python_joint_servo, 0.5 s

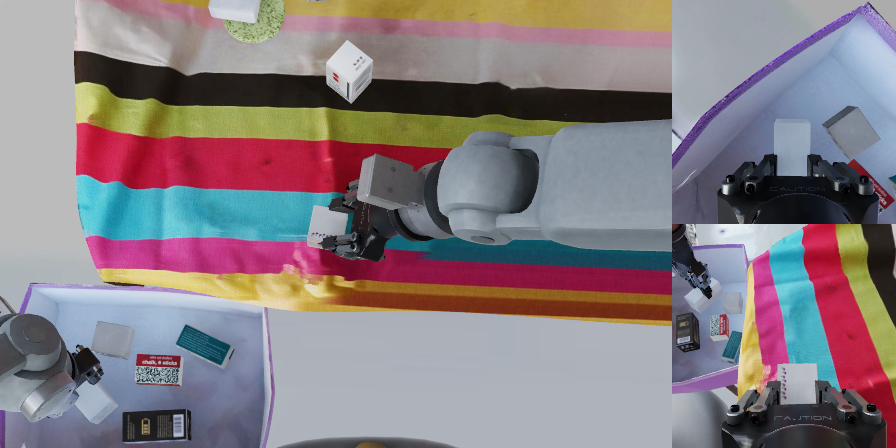R joints 34 61 -99 104 80 -20 -2, 394 60 67, 10 52 -85, 98 -19 0, 35. L joints 21 -16 64 -102 -143 1 -44, 229 371 -117, 0 0 -100, 68 -73 0, 30. Camera 100 48 1222, 25 0 -97, 0 -100 0
right.servo_j([0.592, 1.068, -1.720, 1.817, 1.388, -0.353, -0.041])
right.gripper.move(0.035)
left.servo_j([0.365, -0.287, 1.109, -1.788, -2.499, 0.013, -0.761])
left.gripper.move(0.030)

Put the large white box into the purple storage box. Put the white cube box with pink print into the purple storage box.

right.servo_j([0.601, 1.074, -1.731, 1.817, 1.393, -0.347, -0.040])
right.gripper.move(0.000)
left.servo_j([0.374, -0.302, 1.115, -1.771, -2.488, 0.008, -0.748])
left.gripper.move(0.055)
